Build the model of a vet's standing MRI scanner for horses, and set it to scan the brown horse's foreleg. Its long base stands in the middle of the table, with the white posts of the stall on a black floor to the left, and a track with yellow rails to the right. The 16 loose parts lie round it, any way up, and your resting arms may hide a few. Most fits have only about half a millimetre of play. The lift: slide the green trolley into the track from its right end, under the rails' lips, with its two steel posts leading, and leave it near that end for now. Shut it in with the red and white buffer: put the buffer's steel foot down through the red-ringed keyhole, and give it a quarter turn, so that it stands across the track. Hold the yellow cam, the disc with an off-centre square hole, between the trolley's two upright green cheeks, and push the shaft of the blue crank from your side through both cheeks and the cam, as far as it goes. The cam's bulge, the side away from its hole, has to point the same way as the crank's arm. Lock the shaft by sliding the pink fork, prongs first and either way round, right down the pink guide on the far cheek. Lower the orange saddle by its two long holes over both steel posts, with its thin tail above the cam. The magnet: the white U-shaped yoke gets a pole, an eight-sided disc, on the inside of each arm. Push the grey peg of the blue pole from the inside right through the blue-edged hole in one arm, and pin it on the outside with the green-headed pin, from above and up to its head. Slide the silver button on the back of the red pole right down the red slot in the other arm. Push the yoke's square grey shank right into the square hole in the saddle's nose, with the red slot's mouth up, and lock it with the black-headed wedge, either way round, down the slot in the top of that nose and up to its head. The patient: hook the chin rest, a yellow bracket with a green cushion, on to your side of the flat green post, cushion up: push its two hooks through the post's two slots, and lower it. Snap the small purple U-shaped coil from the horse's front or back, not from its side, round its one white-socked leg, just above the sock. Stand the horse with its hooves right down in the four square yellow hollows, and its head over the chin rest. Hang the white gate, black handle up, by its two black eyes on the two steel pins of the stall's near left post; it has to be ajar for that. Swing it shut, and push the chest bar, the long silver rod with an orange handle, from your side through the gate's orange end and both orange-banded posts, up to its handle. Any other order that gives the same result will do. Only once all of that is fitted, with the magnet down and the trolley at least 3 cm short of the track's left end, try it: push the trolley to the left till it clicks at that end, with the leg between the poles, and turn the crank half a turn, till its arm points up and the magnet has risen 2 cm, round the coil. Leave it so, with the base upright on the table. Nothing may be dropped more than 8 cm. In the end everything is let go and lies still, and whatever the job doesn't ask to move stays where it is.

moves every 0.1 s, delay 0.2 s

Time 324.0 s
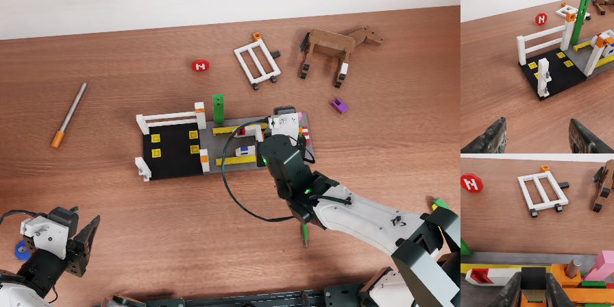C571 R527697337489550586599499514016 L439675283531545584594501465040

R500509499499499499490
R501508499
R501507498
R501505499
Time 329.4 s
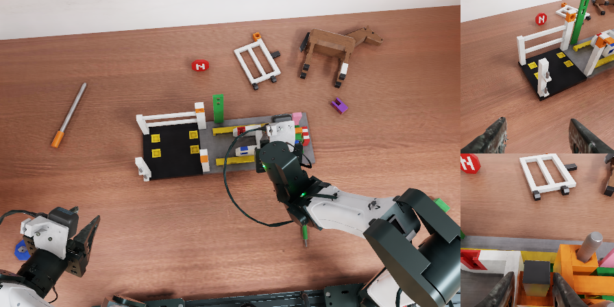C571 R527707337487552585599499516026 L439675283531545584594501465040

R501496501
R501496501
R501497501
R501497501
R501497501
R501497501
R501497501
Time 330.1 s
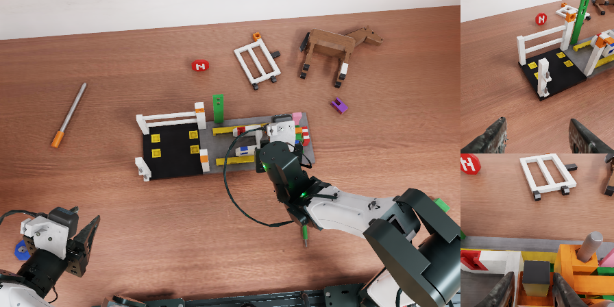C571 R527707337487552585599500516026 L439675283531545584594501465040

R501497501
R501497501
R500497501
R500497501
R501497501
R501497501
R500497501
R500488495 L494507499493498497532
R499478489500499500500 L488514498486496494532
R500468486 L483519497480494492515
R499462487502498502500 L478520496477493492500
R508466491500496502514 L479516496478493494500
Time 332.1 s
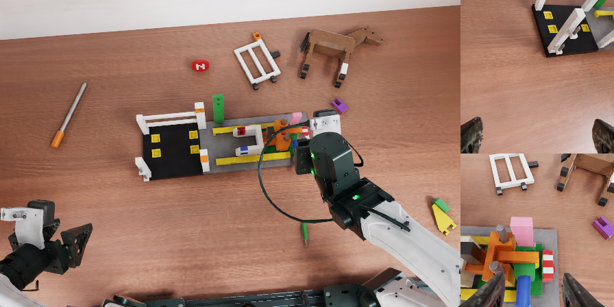C571 R549692330490561579599497514039 L428688280531569565595472486072

R509490478497486502500 L481508498487494501500
R516486474498486503500 L478510498485493501500
R505485483500487503500 L483507498488494501500
R501488480500485503500 L482507497488493501500
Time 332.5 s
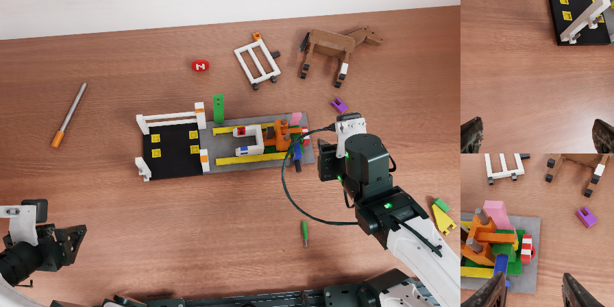C571 R558689325487564576598499518039 L424691279529576559594467495072

R503493473498484503500 L479508497487493502500
R509490467499484503500 L476510497486492502500
R499489478501485503500 L482507498489494502500
R495491476502483503500 L481506497488493503500
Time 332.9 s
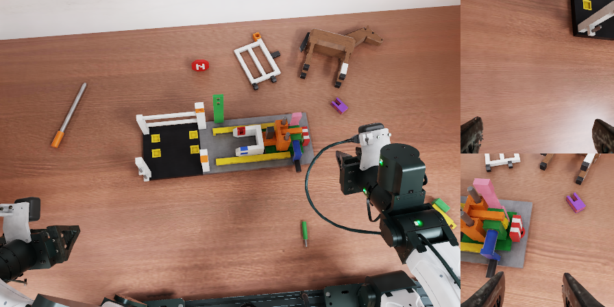C571 R566687317483566573598501522039 L420694277527581551593465506072

R497495469500482503500 L478506498487492504500
R501494463501481502500 L475508497486491504500
R493491476504481502500 L480506498489493503500
R493488478506476503500 L478507497488491503500
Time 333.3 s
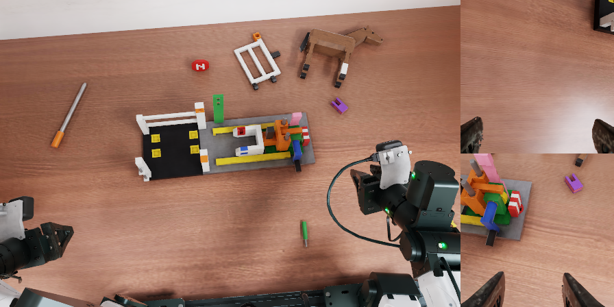C571 R573687307478569569596504527039 L416697276525586544592465517072

R498488473506474504500 L474509497486490504500
R498482477509473504500 L474508497486490504500
R503462497523472502500 L473509496485488505500
R513452509531475501500 L470510496485487506500
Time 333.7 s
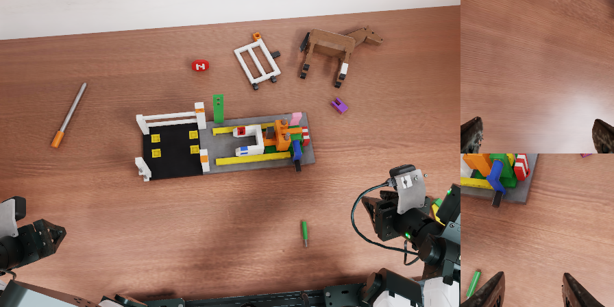C571 R577691295469574560594513533039 L411701275522591536590467529072

R516454514532479499500 L472508496486488506500
R520454517535484495500 L470509495484486506500
R523455517535490494500 L467509495484485508500
R519461516530493493500 L472507497487488507500
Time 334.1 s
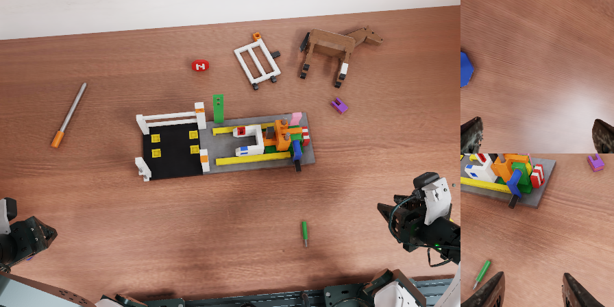C571 R583685292454563562587518546039 L405705273517595526586473543072

R511470514524494493500 L473506496487488507500
R504476511517495494500 L472505497487488508500
R503478510513497496500 L471506497488488509500
R503480509511498498500 L478503497490491508500
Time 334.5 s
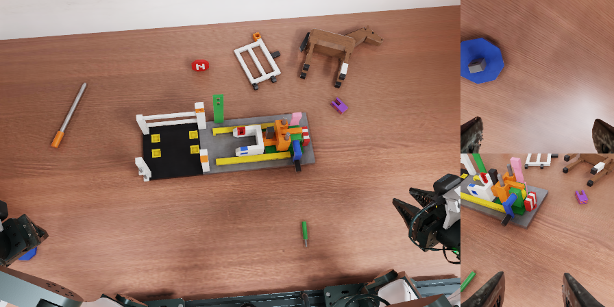C571 R587680294452552571585507552039 L399708272512598515580481557072

R503481509509499499500 L480501498491492507500
R502485507507499500500 L480500500492493507500
R501490505505500500500 L479501500493493508500
R500495502 L480501500493494508500
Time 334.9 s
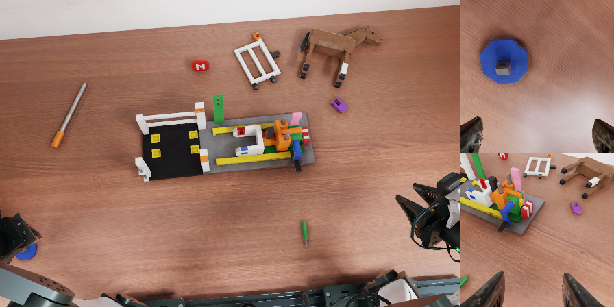C571 R588676296452548573584501554039 L394710270508599508575489565072

R499498501 L481500500493494507500
L481500500493494507500
L481500501494495507500
L484498501495497507500
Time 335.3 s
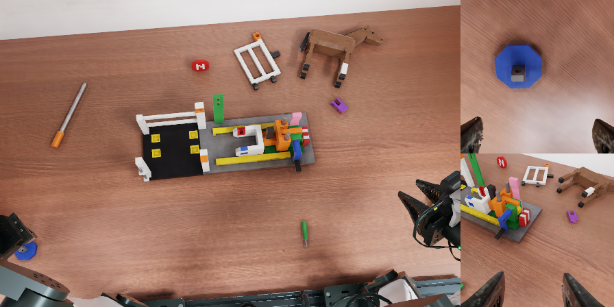C571 R588674297452545575584499554039 L392712270506600503571494570072

L487497502497498506500
L488497502497499505500
L489496503498500505500
L489496503498500505500
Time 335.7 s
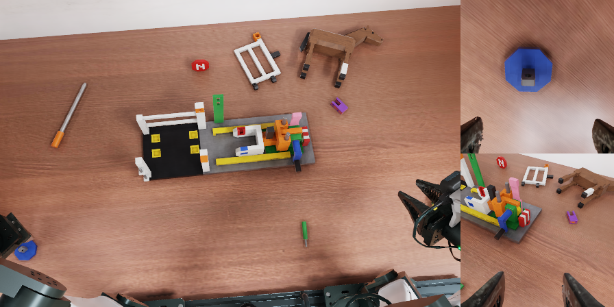C571 R588674297452545575584499554039 L390713269504600501568497573072

L489496503498500505500
L491497502498500504500
L495499501
L498500500
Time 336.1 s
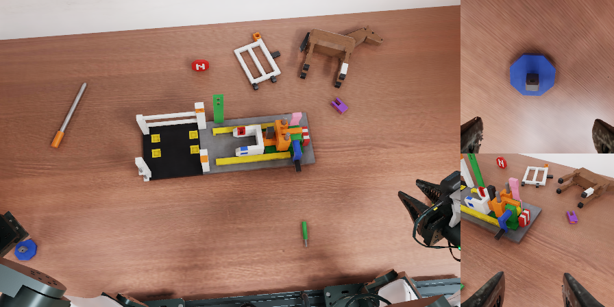C571 R588674297452545575584499554039 L388712270501600500568499573072

hold
hold
hold
hold
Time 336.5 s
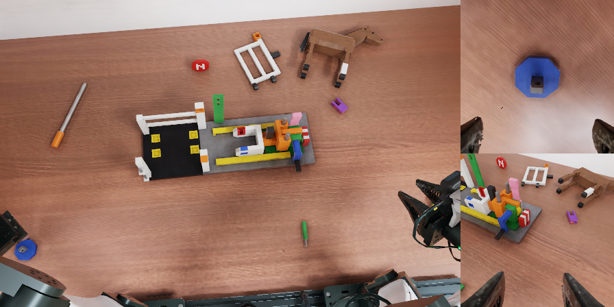C571 R588674297452545575584499554039 L387712270500600498568501573072

L500509498500501500466
L500517496500502500466
L504517493499502498484
L511521490498503496500
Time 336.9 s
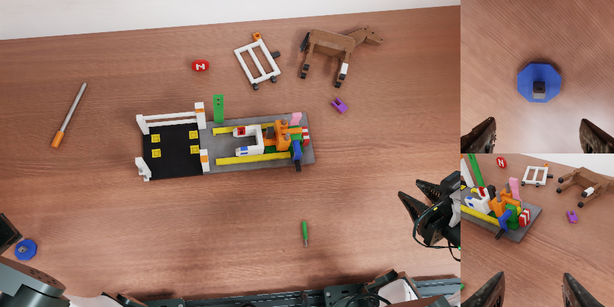C571 R588674297452545575584499554039 L385712271497600500568502573046

L511522490498504496500
L511519491498504496500
L512519491498503496500
L510518492499502496500
